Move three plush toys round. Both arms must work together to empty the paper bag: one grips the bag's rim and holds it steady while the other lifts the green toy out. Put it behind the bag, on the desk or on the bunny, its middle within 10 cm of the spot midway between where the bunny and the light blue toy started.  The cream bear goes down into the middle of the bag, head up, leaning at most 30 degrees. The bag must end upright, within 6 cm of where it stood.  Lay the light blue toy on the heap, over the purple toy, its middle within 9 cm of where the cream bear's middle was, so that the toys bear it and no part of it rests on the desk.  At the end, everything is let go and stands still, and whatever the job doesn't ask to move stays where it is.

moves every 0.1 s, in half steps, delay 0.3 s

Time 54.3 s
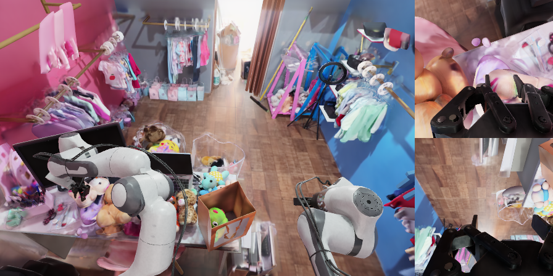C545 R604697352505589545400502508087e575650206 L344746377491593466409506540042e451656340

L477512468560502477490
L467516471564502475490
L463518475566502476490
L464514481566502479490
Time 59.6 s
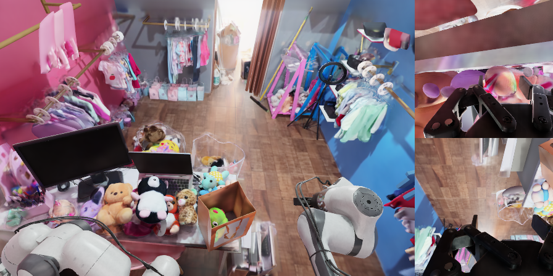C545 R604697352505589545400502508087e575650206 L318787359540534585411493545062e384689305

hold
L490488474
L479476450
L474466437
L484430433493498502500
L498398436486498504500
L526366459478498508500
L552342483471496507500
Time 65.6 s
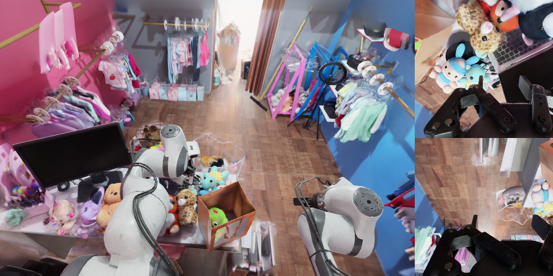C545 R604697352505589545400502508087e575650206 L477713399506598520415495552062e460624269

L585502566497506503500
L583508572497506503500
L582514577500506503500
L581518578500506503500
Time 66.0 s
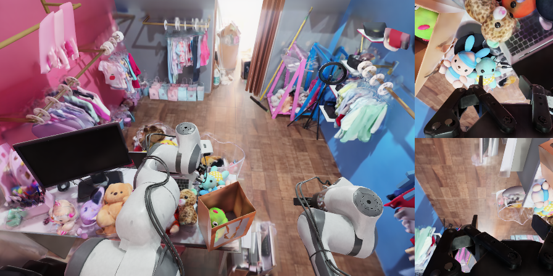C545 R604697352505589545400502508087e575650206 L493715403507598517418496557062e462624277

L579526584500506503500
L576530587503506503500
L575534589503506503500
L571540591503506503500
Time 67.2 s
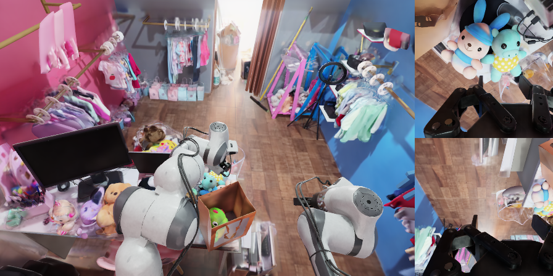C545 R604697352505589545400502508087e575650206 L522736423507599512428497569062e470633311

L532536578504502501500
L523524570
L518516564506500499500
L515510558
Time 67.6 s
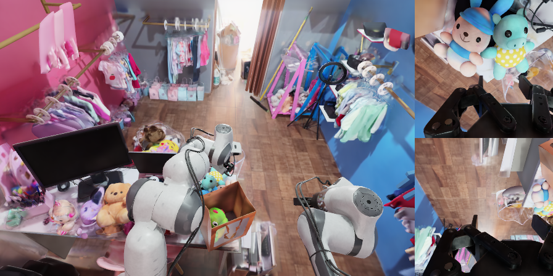C545 R604697352505589545400502508087e575650206 L527745428507599511430497571062e473639320

L513508554506500499500
L511506553
L511506550504502501500
L509508549
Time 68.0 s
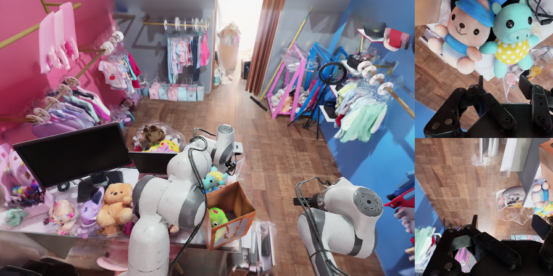C545 R604697352505589545400502508087e575650206 L530749432508599511431498572062e474643325

L508508548
L505504545
L503500541
L500496538
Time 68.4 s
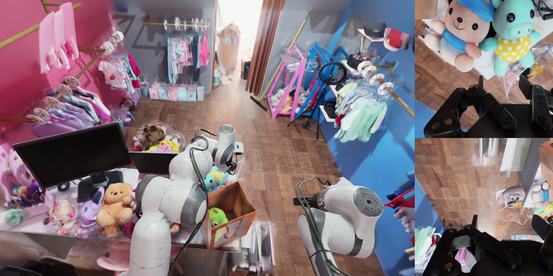C545 R604697352505589545400502508087e575650206 L532751434508599511431498572062e475645327

L498492534
L498492534
L496492533
L497494529
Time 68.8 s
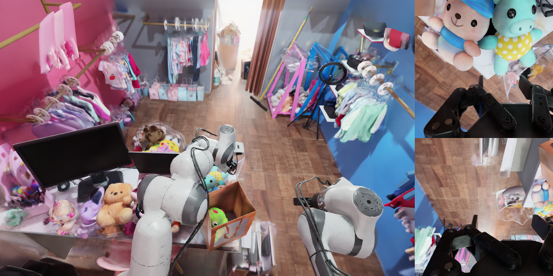C545 R604697352505589545400502508087e575650206 L533752435508599511431498573062e476646329

L501498518
L501500508
hold
L500498497
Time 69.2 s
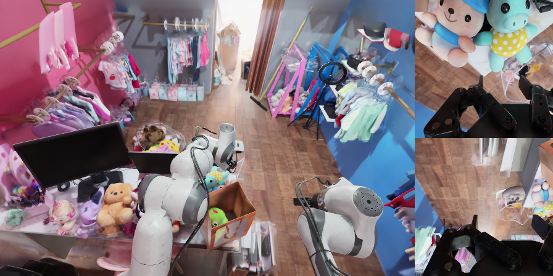C545 R604697352505589545400502508087e575650206 L532751439508599513431496573062e476647330

L499498494
L498496496
L498498496
L498498496
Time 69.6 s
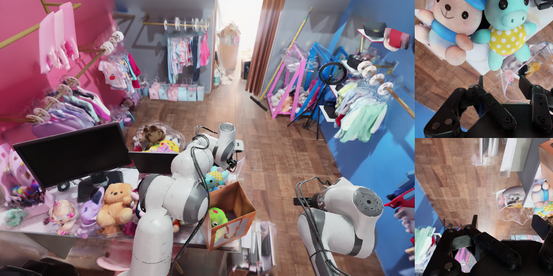C545 R604697352505589545400502508087e575650206 L532752440508599513431496573062e476648331

L498498496
L498498496
L498498496
L498498496
L500518500502500501500
L502538504
L504568508505500504500
L509592515505498504500
L511594519506498502500
L514598521507496501500
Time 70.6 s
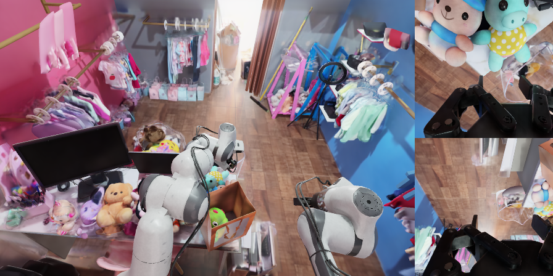C545 R604697352505589545400502508087e575650206 L532753440507599512432495573062e477649331

L513590526508496499500
L511580527508496499500
L511562527506496499500
L511550527506496499500
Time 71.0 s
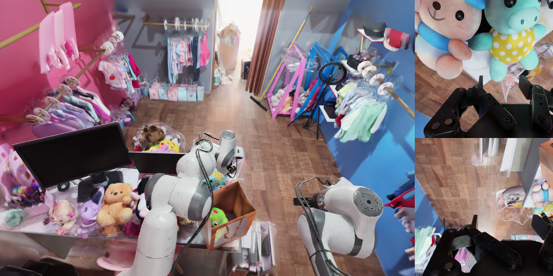C545 R604697352505589545400502508087e575650206 L533766440504599513432493573062e479654335

L511542527507496498500
L511538527507496498500
L511536524507496498500
L511532522507496498500
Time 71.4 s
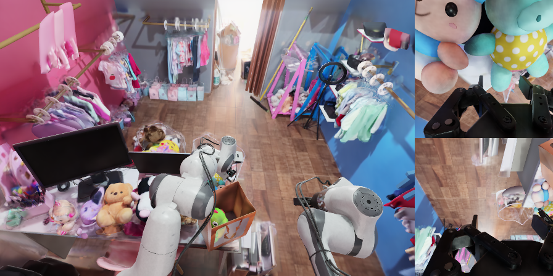C545 R604697352505589545400502508087e575650206 L533775441504599513432493573062e481658338

L511530522505498497500
L509528520505498497500
L509528520504498498500
L509526520504498498500
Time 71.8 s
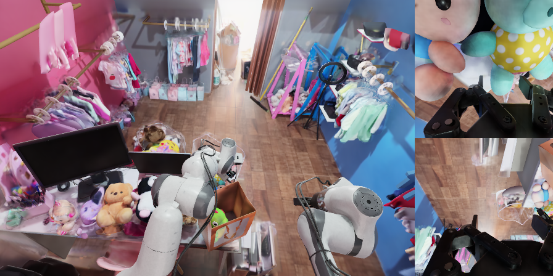C545 R604697352505589545400502508087e575650206 L533780442503599514432492573062e482661339

L508520519505498497500
L508514519507498498500
L507512516507498498500
L507510516504498498500
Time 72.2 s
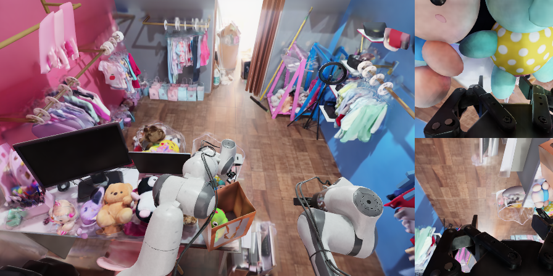C545 R604697352505589545400502508087e575650206 L534782443504599514432492573062e483663340

L507510513
L506508512
L505508509
L503504505
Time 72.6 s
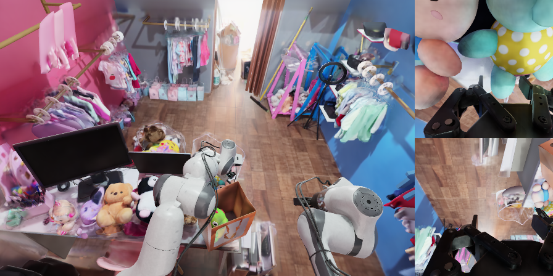C545 R604697352505589545400502508087e575650206 L534783444504599515432492573062e483664341

hold
hold
hold
hold
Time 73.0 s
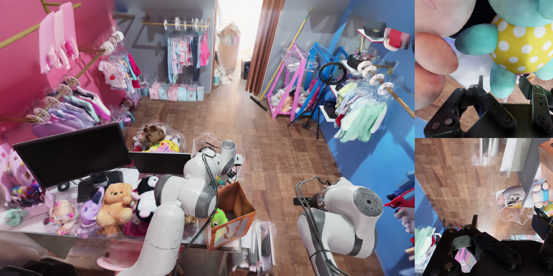C545 R604697352505589545400502508087e575650206 L535784445504599516431492572062e483665341

hold
L497498497
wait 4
L498498496500500500460
L498498496500500500460
L498498496500500500460
L498498496500500500460
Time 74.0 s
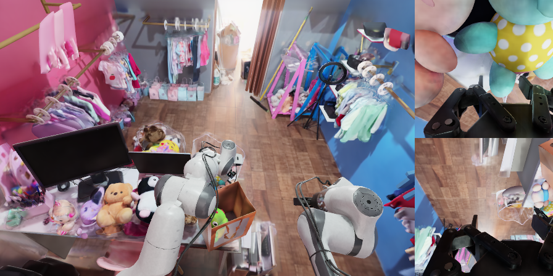C545 R604697352505589545400502508087e575650206 L535784445504599516431491572059e484665342

L498498496500500500460
L498498496500500500468
L498498496500500500468
L498498496500500500468
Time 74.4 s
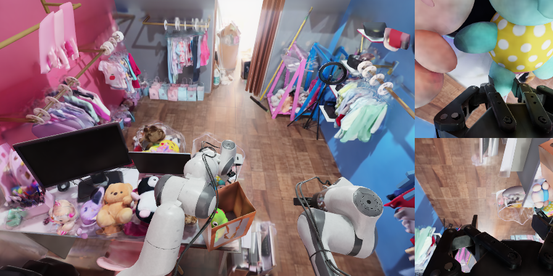C545 R604697352505589545400502508087e575650206 L535784446504599516431491572032e484665342

hold
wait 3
L501488518
L503476538
L504432539
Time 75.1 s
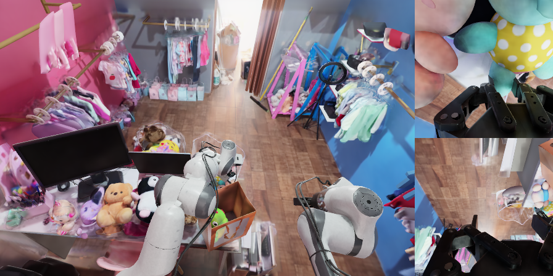C545 R604697352505589545400502508087e575650206 L534784445504599516431491572032e484665341

L505394532
L505360517
L503340503497498500490
L503334484496494499490
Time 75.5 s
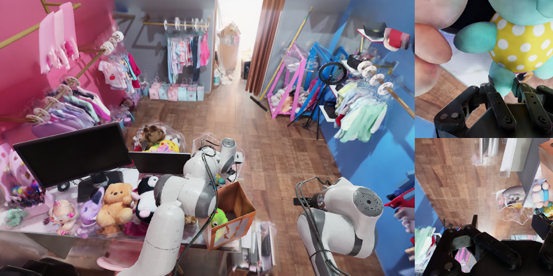C545 R604697352505589545400502508087e575650206 L534779448504598518431490572032e483664341

L501338470494492498490
L500346456494488498490
L496352445494484498490
L495356437494482498490
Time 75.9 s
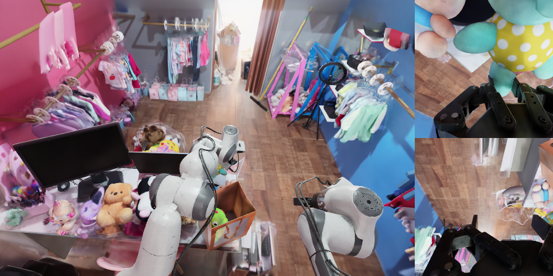C545 R604697352505589545400502508087e575650206 L534756450503598519430489570032e481655335

L493356432494480498490
L485358429494480498490
L480360427494480498490
L462370423495478496490
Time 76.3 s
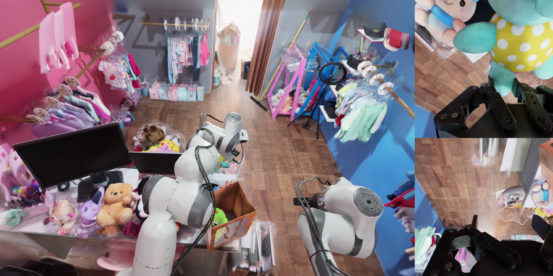C545 R604697352505589545400502508087e575650206 L533730443501598519423489563032e479644324

L449378420495478496490
L438404424495480496490
L434426429495482496490
L433450433495484496490
